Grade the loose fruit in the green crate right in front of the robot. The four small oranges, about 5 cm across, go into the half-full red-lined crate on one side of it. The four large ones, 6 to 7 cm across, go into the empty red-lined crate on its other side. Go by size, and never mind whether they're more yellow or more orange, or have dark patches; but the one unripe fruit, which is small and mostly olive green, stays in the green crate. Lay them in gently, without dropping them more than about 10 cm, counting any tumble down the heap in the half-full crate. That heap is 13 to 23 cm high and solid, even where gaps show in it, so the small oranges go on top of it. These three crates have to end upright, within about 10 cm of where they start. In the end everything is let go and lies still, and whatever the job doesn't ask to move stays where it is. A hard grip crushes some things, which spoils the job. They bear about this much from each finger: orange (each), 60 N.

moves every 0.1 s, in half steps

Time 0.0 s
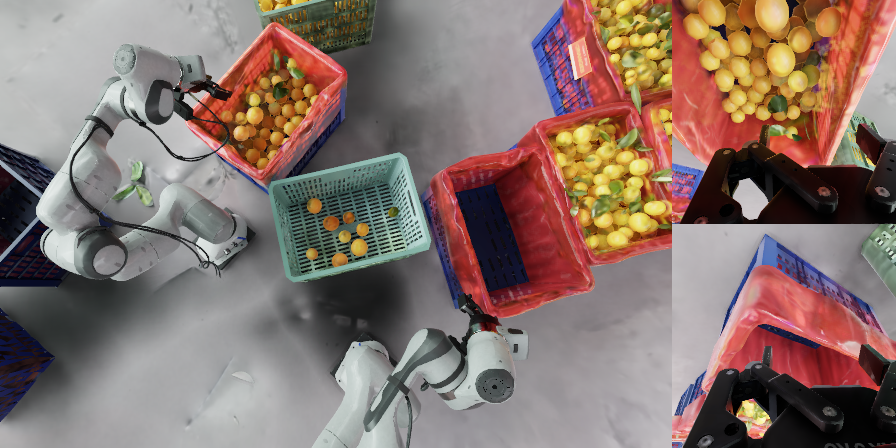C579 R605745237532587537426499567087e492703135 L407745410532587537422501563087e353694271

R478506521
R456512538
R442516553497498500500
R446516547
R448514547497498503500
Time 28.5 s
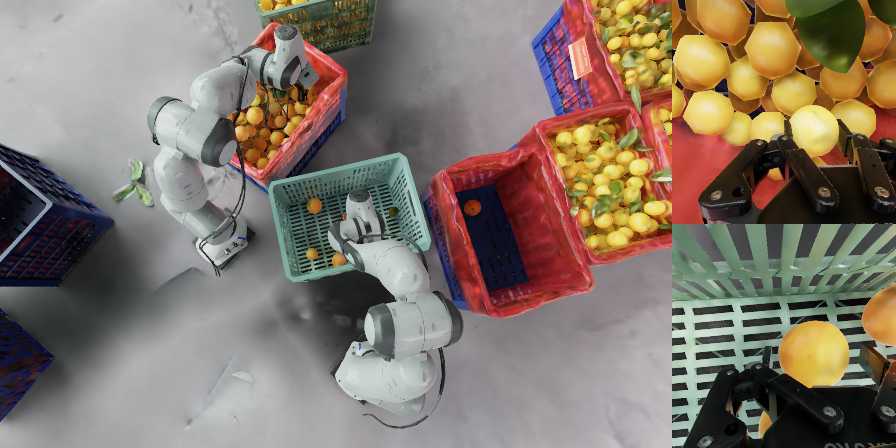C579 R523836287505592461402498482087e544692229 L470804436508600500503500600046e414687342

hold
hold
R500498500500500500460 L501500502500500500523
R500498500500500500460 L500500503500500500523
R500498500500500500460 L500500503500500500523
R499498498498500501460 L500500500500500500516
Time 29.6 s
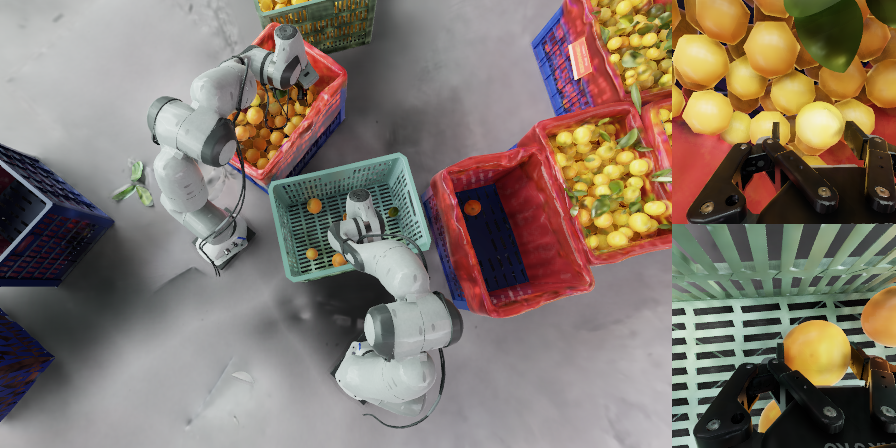C579 R523835287505592460402497482064e543692228 L470804437508600500503500600068e413687341

R497436528 L497452497500500500508
R502394540501498502490 L495422494500500500507
R508384538 L491414492
R521384529504498502490 L494416489
R527388524505498503490 L496420485500498503500
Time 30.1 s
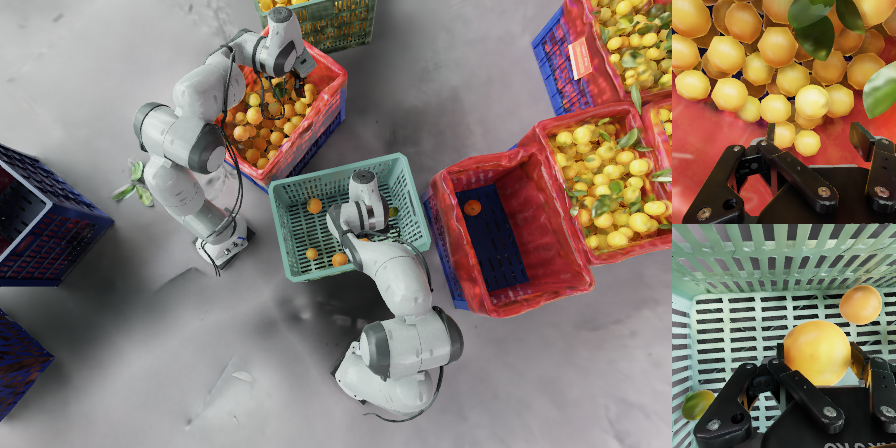C579 R524812296505592462402497480064e541686221 L470786436509600500504500600076e409683336

R539388512507496505490 L499420480
R546390506507496505490 L500420474
R557394503507496505490 L501424466500498503500
R561398502507496505490 L500428462
R565400501509496505490 L505432447499498506500
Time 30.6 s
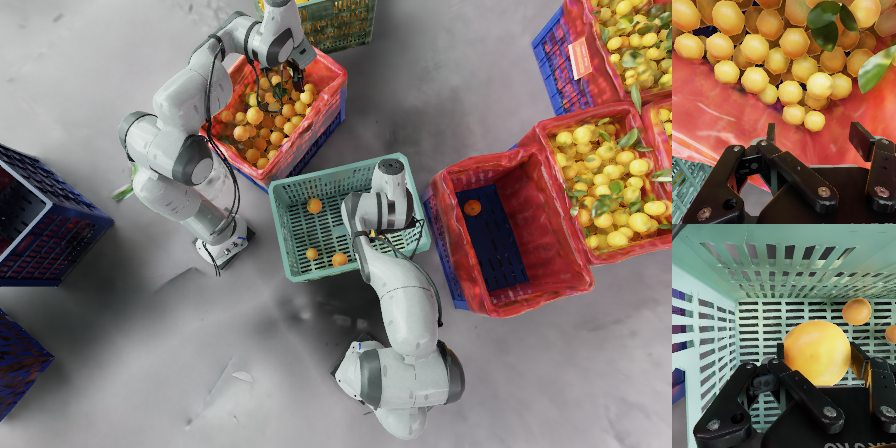C579 R539782298502595469403494476064e537679205 L471764427507600500502500600076e403679327

R567402500509494505490 L506434435
R558420499508496504490 L511452429
R548440502505496503490 L511470431500498503500
R542454504505496503490 L509482436
R549452503505498503490 L518484436501498504500
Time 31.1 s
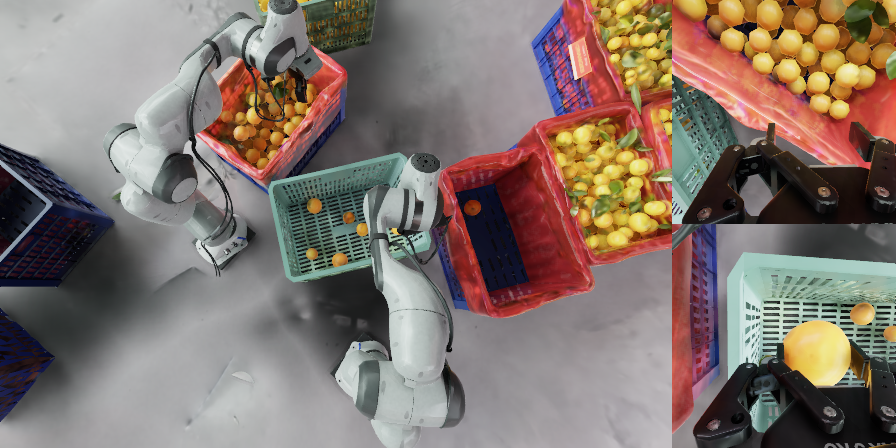C579 R553765299500597476404493472064e536677198 L475754410505600499501501600076e397676317

R552448504505498503490 L520488432
R551452505505496503490 L522496433501498504500
R555460507505496503490 L523500437503496503500
R558464507505496503490 L525502438
R560466507507496505490 L526504434503498503500
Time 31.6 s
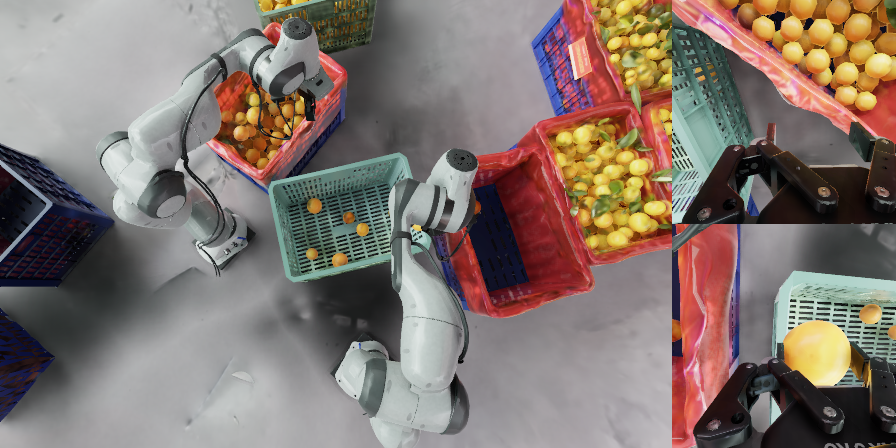C579 R566755300498598480405492469064e538677198 L481753395503600500500500600076e393675311

R560470510507496502490 L528508436
R563472511507498502490 L530508439501498504500
R563474511505496503490 L529508440
R567478510505496503490 L527506439503496503500
R567482510505498503490 L526506434
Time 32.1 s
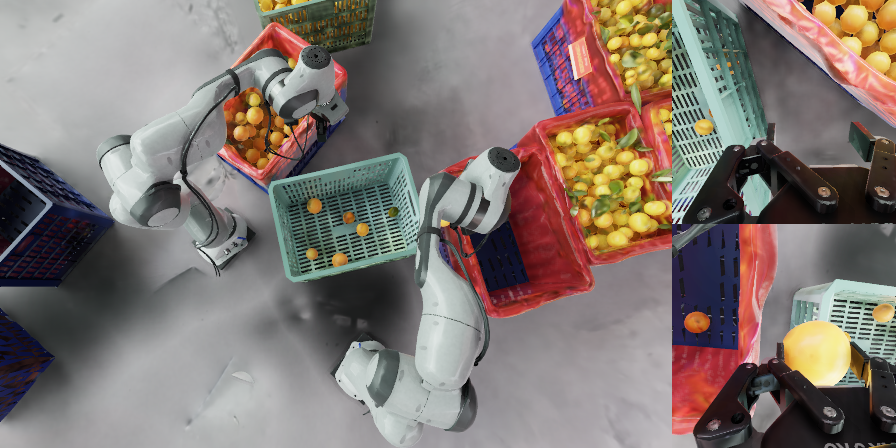C579 R584748303495599487407491465064e543678200 L490755376500600501498499600076e392675307

R566484511504496502490 L526506434501498502500
R566488511505496503490 L527506439501496502500
R569492511507496502490 L529506440
R569496508507496502490 L529506435503498503500
R566502511507496502490 L528508436501498504500
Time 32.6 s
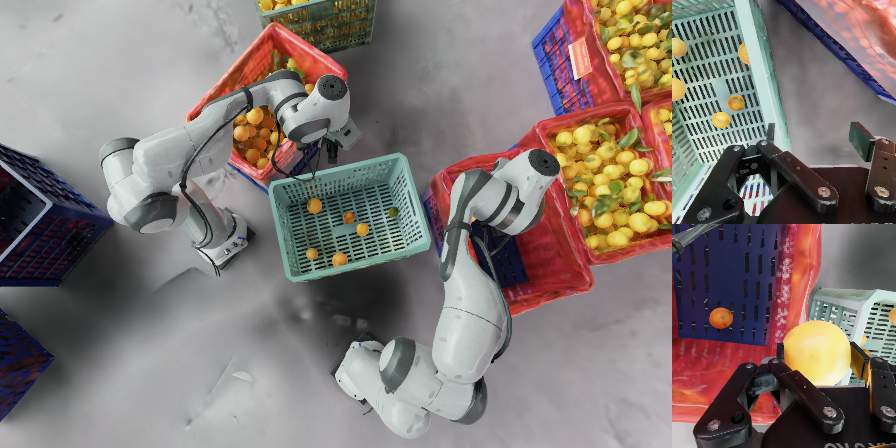C579 R600747305494599491408491462064e549680204 L497756361498600502496498600076e392675304

R566508511507496502490 L528510436
R566512511507498502490 L529510440500496503500
R563520508508496504490 L530512439
R559526509508496504490 L531514441501496502500
R560532507508496504490 L531518441
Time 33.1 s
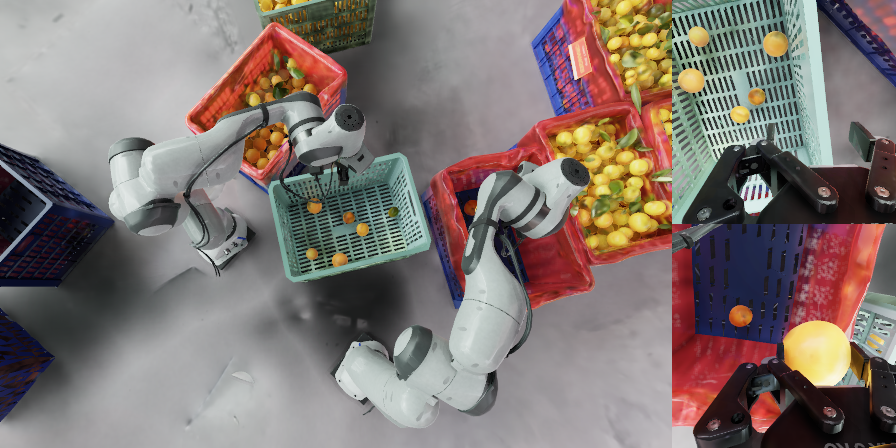C579 R618753307491600498410490458064e557684208 L505760343495600502494498600076e395676304

R552538507507496502490 L533524442503496503500
R546544506507496502490 L531528443
R542550504508496501490 L532530448501498504500
R538554502508496501490 L530536455
R533556499507498502490 L530544460501496502500
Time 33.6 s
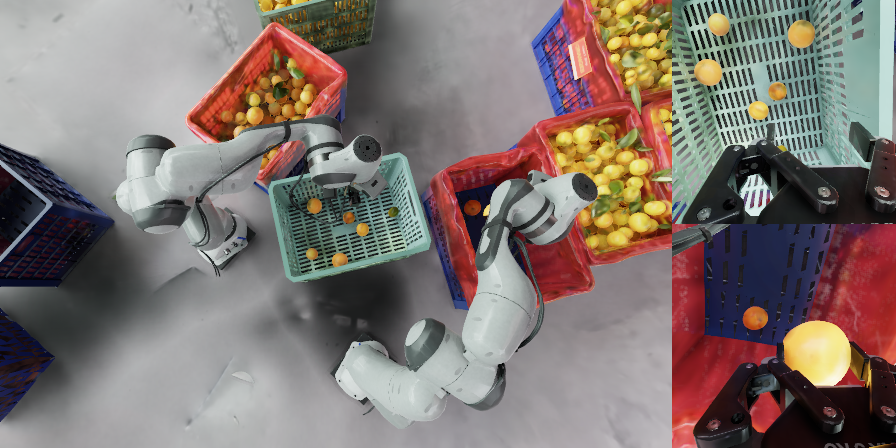C579 R628765308489599503411491455064e563687211 L512767330493600502493498600076e401676306

R527558501507498502490 L528550462501496502500
R528560503507496502490 L523556465
R527560501506496501490 L523558471503498503500
R526560500506498501490 L522562477
R526558500506498501490 L522564477501498502500
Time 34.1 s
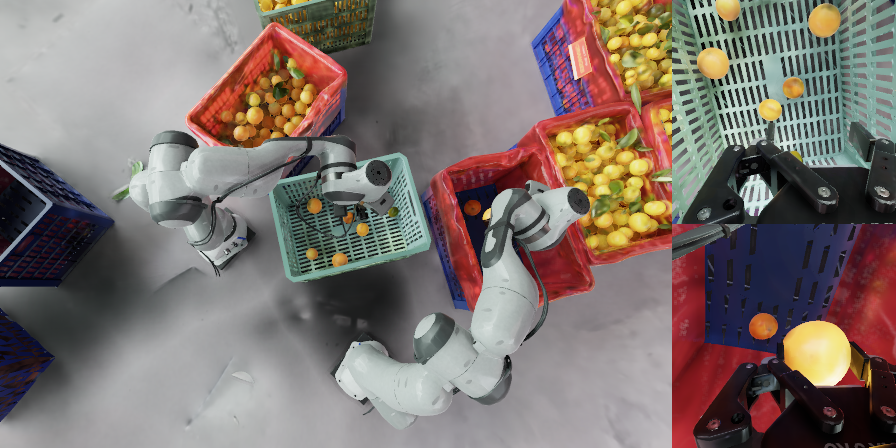C579 R636783308486599508413492452064e569691213 L519783320490600502490497599076e412678309

R527560498 L522562477
R530560502506498501490 L519562479501498502500
R529560504506498501490 L521564478
R531558500 L522564479
R531556500503498500490 L522564479501498502500
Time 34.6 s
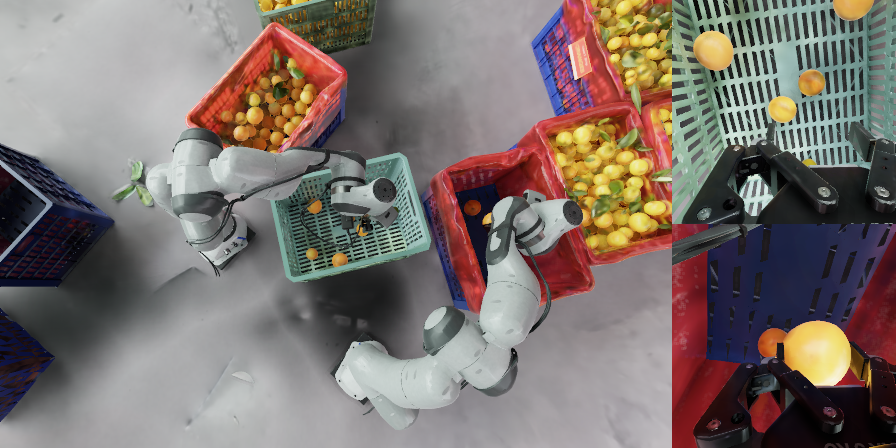C579 R642798308485598511413492451064e575696216 L524799314489599502489497599076e422682313

R531556506 L521562478
R532556505506498501490 L521560478
R529550504 L519556482
R521532504 L512538490
R511524507 L509530495
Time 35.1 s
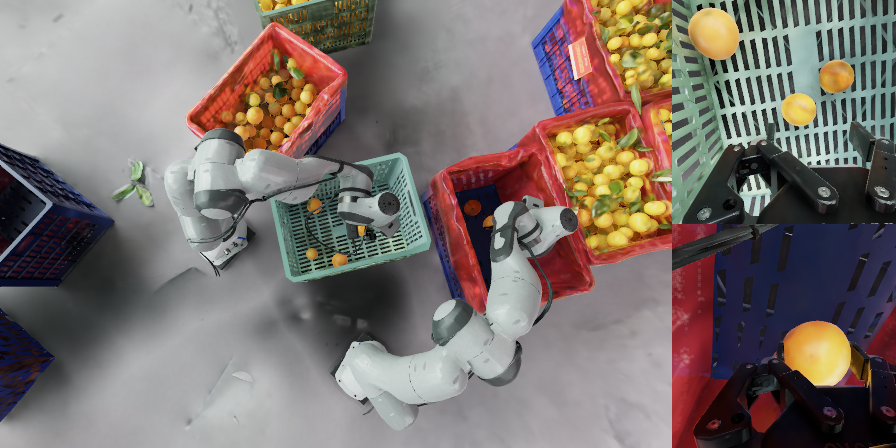C579 R649812308484598513414493449064e582703219 L528814309488599502489497599076e432688316

R506522508 L503526497502498499500
R508526504 L502530496
R510522502 L502526499
R508512501 L503518500
R507510502 L503514500
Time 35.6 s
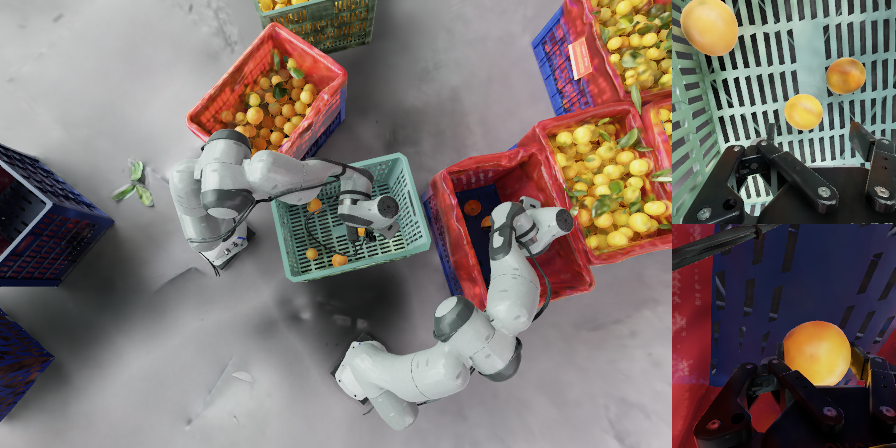C579 R649818309484598513414493449064e584706221 L528820308488599501488497599076e435690317

R507512502 L502516499
R507512502 L502516499
R507512502 L503516500
R506508501 L503512500
R506502501 L501506502
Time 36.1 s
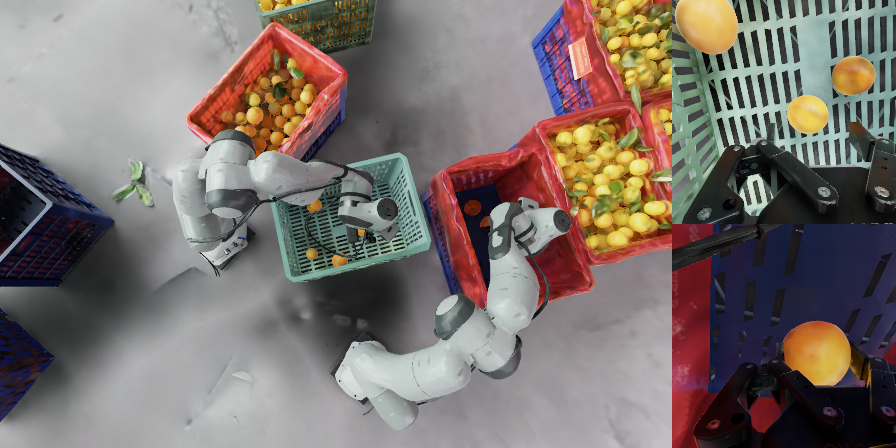C579 R650821309484598513414493449064e585708221 L529823307488599501488497599076e437691317

R504498502
R503496500
hold
R503498497
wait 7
R495522504 L500522503
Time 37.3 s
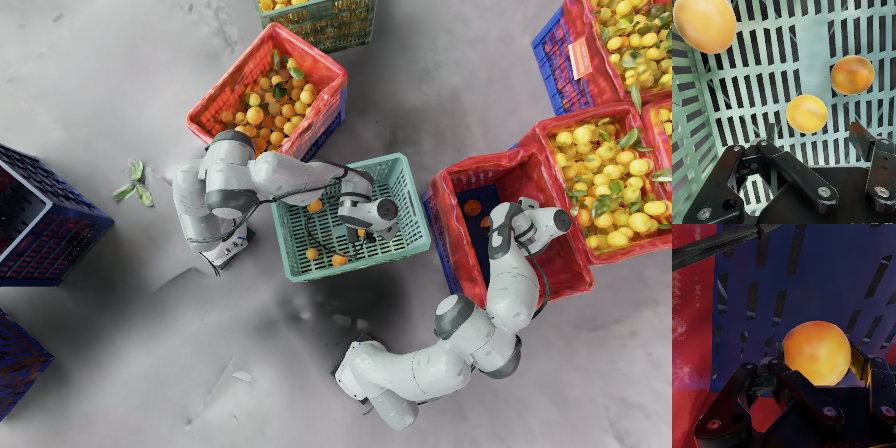C579 R650821309485598513414493449064e584708222 L529823307489599502488497599076e437691317

R494538505 L500538503
R495548509 L501548502
R499526506 L504526502
R501514504 L501514502
R498514504 L500514500
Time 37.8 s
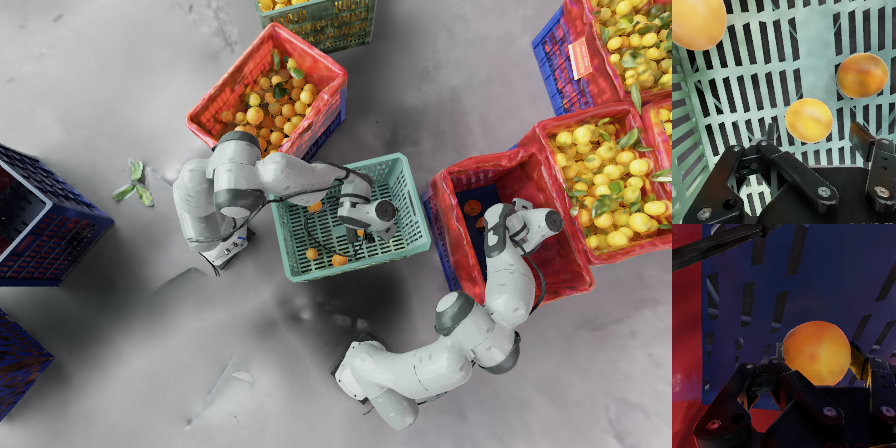C579 R649828310485598513414493449064e586711223 L528831308489599502488496599076e441694318

R498522504 L497522500
R499522506 L500522500
R500516503 L501516502
R500514503 L500514500
R499516506 L500516500
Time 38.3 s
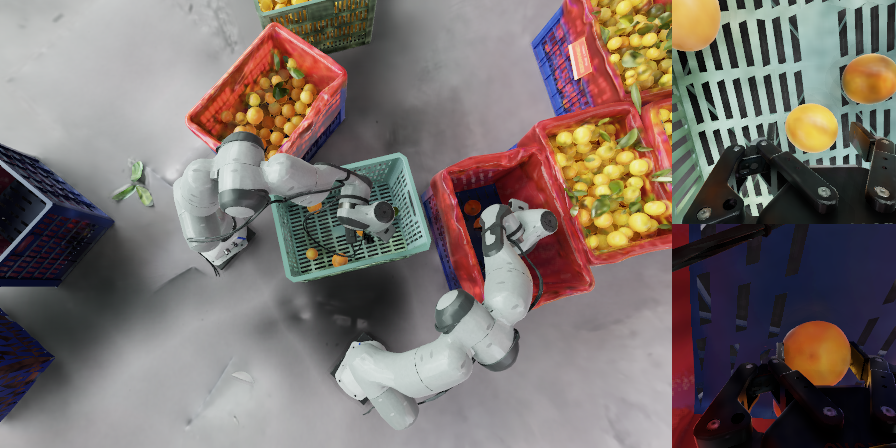C579 R648833311485598513414493449064e586713224 L528835308489599502488496599076e443696318

R499514506 L500516500
R501508504 L500510500
hold
hold
hold
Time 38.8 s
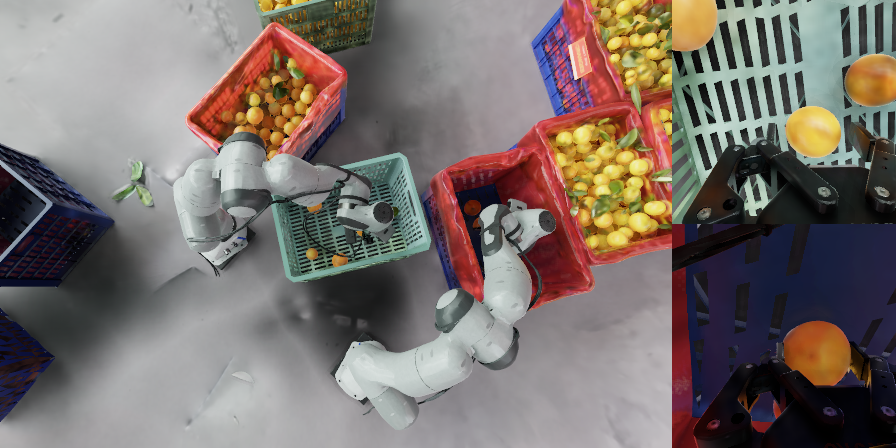C579 R648834311485598513414493449064e587713225 L528837308489599502488496599076e444697319

R501502502501498502521 L502500499500500503460
R501502502501498502521 L502498499500500503460
R501502502501500502521 L502500499500500500460
R499500498500500500515 L502500499500500500460
R497498500500500500505 L497502500500500500460
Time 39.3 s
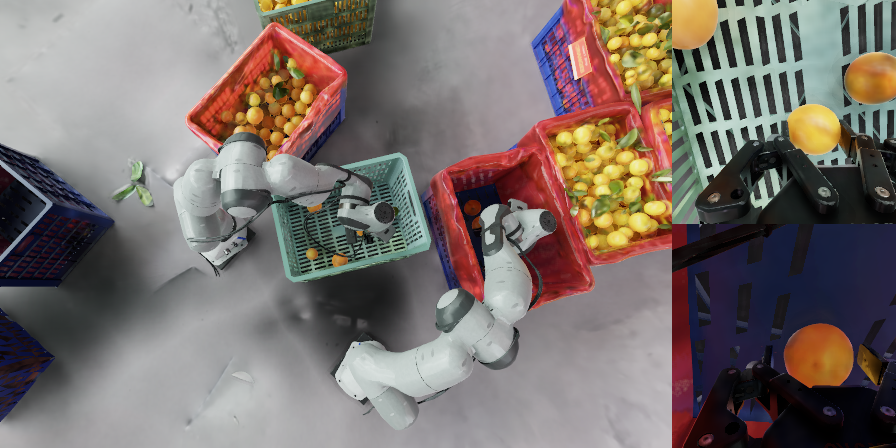C579 R649834311484598513414493449085e587714225 L528837308488599502488496599051e444697319

L497502500498500501460
L497502500498500501460
L497502500500500500460
L499502498500500500460
R503464495 L503466500
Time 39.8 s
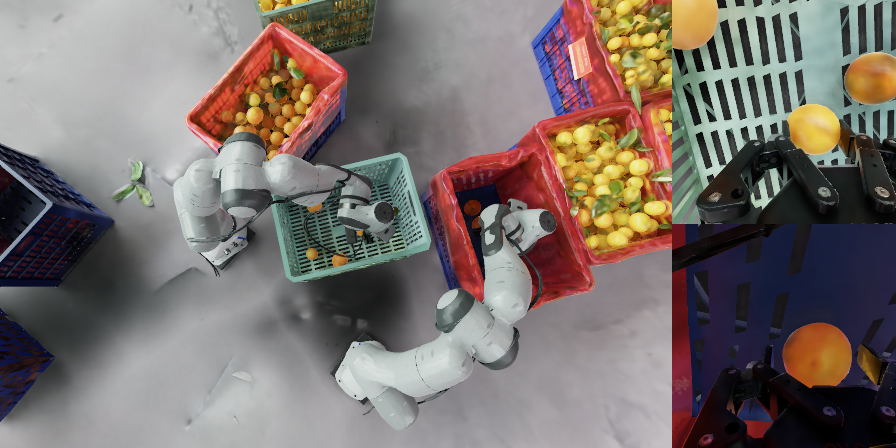C579 R648834311484598513414493449085e587714225 L528837308488599502488497599050e444697319

R507430489 L506430501
R502392483497500500500 L505386509
R493384482496502498500 L499372514499500498490
R483388486493502498500 L485380523
R477388485492502496500 L475386526496500495490
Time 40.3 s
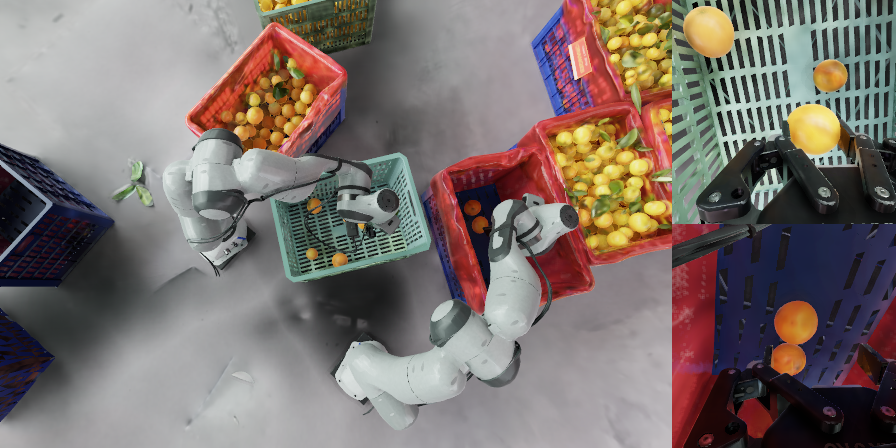C579 R647806308486598511414493450085e579701218 L527810312489599502487497599050e429686315

R473388489490502498500 L461390532498500494490
R471388493490502498500 L454390532498500494490
R466390497489502496500 L448396535496500495490
R465392498491504495500 L449396536496500495490
R452396498488504495500 L445400543498500494490
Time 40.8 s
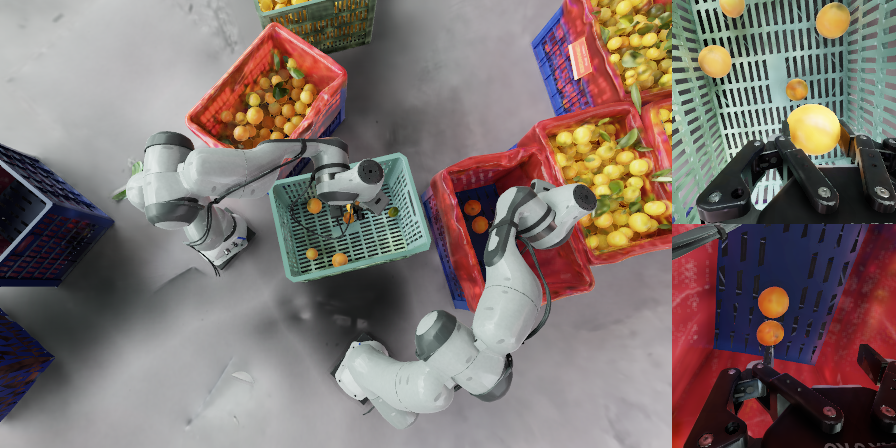C579 R638776307490599503412492453085e568691214 L515783321494600500487500599050e407677307

R447398495488504495500 L445400543498500494490
R431410495485504494500 L444406548496500493490
R419422489485504494500 L443410557498500494490
R420454488488504495500 L452434549498500494490
R430476487491504495500 L464456538
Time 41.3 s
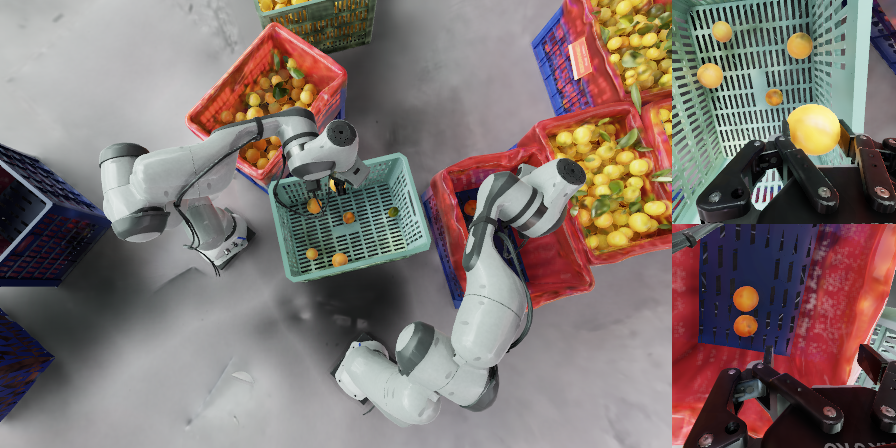C579 R619757305494600492410491457085e557684209 L502762334498600498486502599050e389676300

R439490485491504495500 L473470533499502496490
R435492486491504495500 L470470540
R430492487491502495500 L466468543499500496490
R432498483492502496500 L466474543
R433500485493504495500 L468480547501500494490
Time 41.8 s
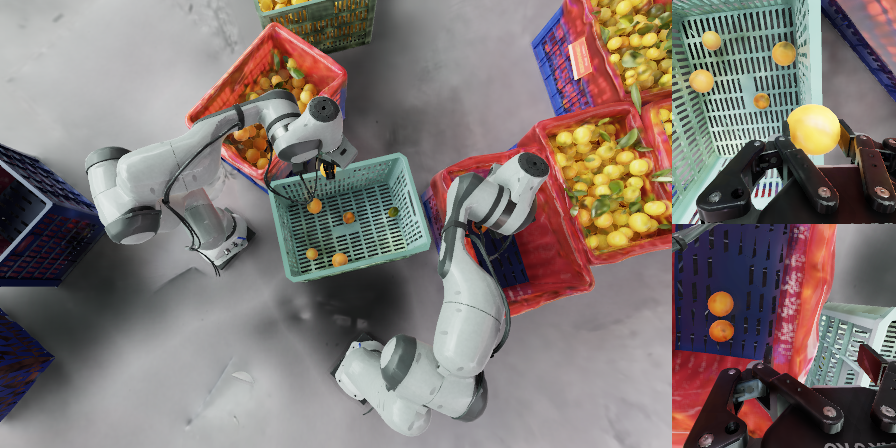C579 R601755302497599485409491460085e549681205 L494756345501600497486503599050e384676299

R433500485493504495500 L467482548
R432502486493502495500 L467482548
R433504488492502496500 L468484549500502497490
R435508486492502496500 L470484548
R432508486493502495500 L467482551499500496490
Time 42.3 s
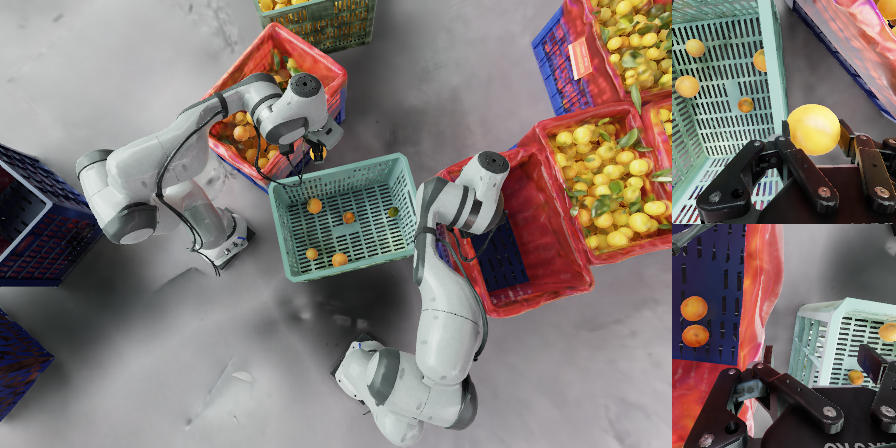C579 R583756298500598479408492463085e542678200 L486753358503600497487503599050e380676298

R432510486493502495500 L467482548
R433510485493502495500 L467482548502502496490
R436512488492504496500 L468484547
R436516488493504495500 L468484549500500497490
R434520489493502495500 L467484551499500496490
